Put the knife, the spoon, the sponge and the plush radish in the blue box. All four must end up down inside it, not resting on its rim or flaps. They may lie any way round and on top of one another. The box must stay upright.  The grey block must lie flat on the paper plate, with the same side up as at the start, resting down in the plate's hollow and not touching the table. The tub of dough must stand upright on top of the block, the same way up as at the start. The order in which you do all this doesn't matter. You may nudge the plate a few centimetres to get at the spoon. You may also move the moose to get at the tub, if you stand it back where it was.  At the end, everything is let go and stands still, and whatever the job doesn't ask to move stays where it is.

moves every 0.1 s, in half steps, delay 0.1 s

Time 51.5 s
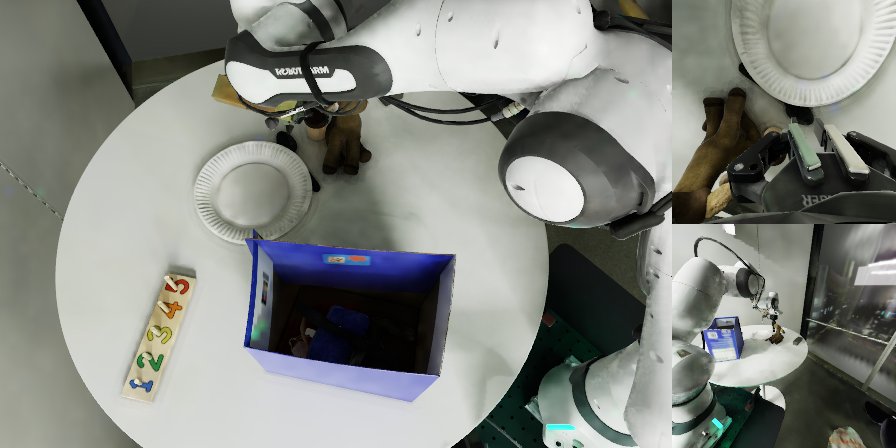C563 R476682399502600500406501534028e562583322

R501496497
R503498496
R502500495
R503500496
R503500496
R504500496
R503500496
R503498496
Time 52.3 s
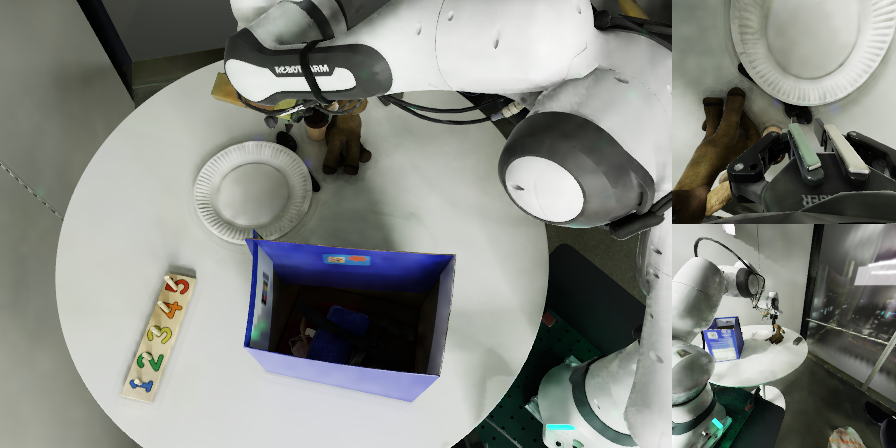C563 R476682399501600500406501535028e562583322

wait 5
R504520500502500499533
R505540502502502499533
R505564502504502500531
R501580506505502502522
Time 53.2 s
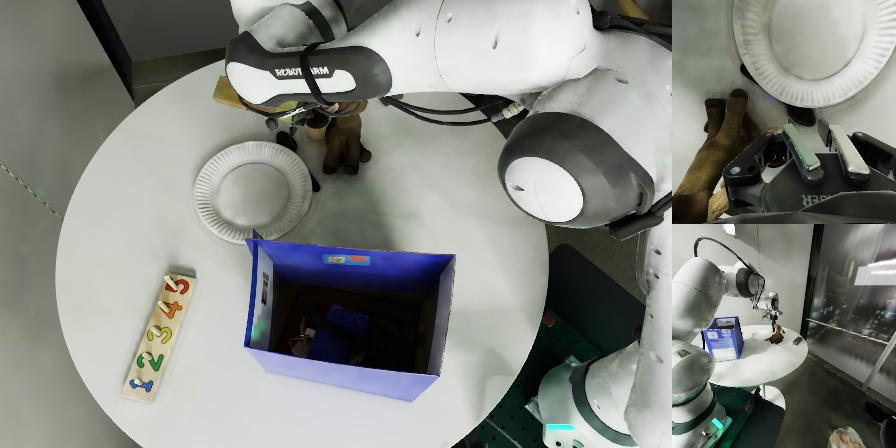C563 R477684398502600499406503535043e562583322

R495584507505502502513
R493578508
R490554512
R488532512505502502500
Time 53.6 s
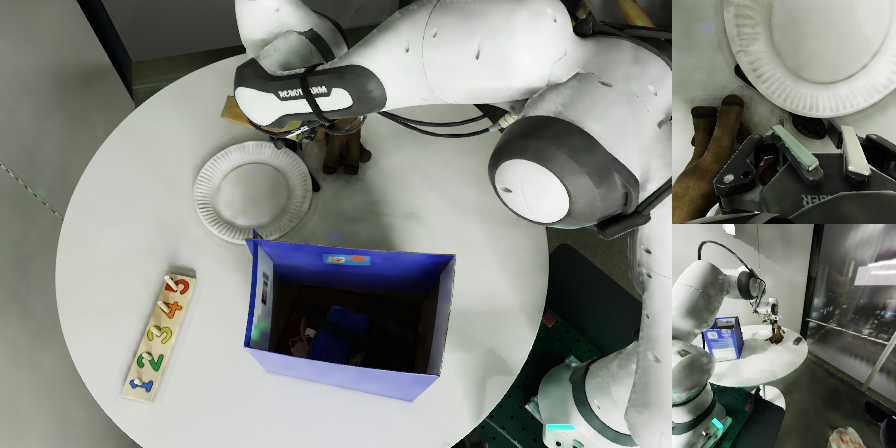C563 R478694397503600499406503535061e560586323

R488514512505502502500
R488508512506500504500
R488506512506500504500
R488506512505500502500
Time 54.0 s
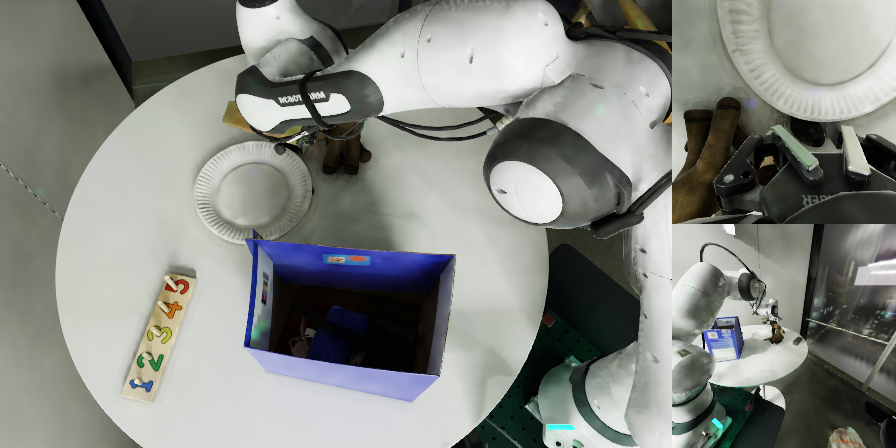C563 R478696397503600499406503535061e560587323

R494508510
R495508507
R497508508
R498504505
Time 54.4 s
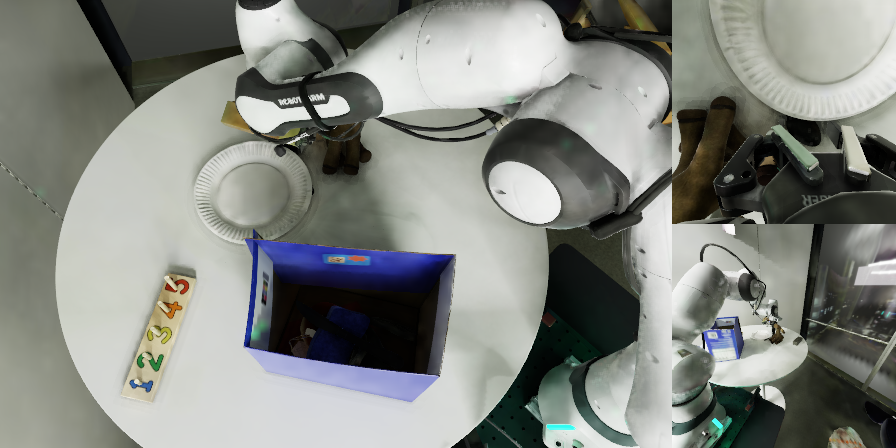C563 R477697398502600501406502535061e560587323

R498500505
R497498504
R497496504
hold
